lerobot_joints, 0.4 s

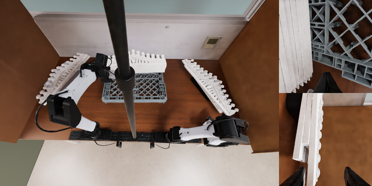R joints -94 121 29 82 -72 -98, 140 -590 104, 93 -36 -5, 4 -3 100, 46. L joints -10 84 70 -45 -2 76, 365 184 202, 51 -7 -86, -86 -8 -51, 0. Camera -145 -47 863, 50 2 -86, 5 -100 0
{"right_j1.pos": -94.0, "right_j2.pos": 120.5, "right_j3.pos": 28.8, "right_j4.pos": 81.8, "right_j5.pos": -72.3, "right_j6.pos": -97.7, "right_grip.pos": 49, "left_j1.pos": -9.7, "left_j2.pos": 83.8, "left_j3.pos": 70.5, "left_j4.pos": -45.3, "left_j5.pos": -2.1, "left_j6.pos": 75.5, "left_grip.pos": 0}

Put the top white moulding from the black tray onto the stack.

{"right_j1.pos": -97.7, "right_j2.pos": 127.3, "right_j3.pos": 37.9, "right_j4.pos": 78.0, "right_j5.pos": -78.9, "right_j6.pos": -97.9, "right_grip.pos": 49, "left_j1.pos": -9.7, "left_j2.pos": 83.8, "left_j3.pos": 70.5, "left_j4.pos": -45.3, "left_j5.pos": -2.1, "left_j6.pos": 75.5, "left_grip.pos": 0}
